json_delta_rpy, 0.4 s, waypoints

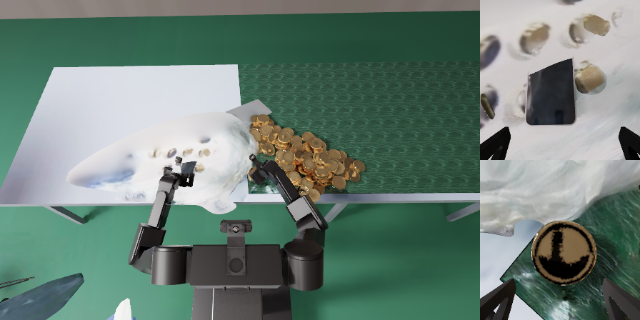R 507 -98 80, 28 26 -93, 70 -72 1, 82. L 469 277 168, 64 -18 -75, -26 -97 1, 100. Camera -116 -24 1392, 47 2 -88, 0 -100 -2

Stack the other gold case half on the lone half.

{"right": {"position": {"x": -19.7, "y": -60.1, "z": 10.0}, "rotation": {"roll": -8.7, "pitch": 4.6, "yaw": 21.9}, "grip": 0.84}, "left": {"position": {"x": 0.0, "y": -0.3, "z": -0.2}, "rotation": {"roll": 0.2, "pitch": 0.1, "yaw": -0.2}}}
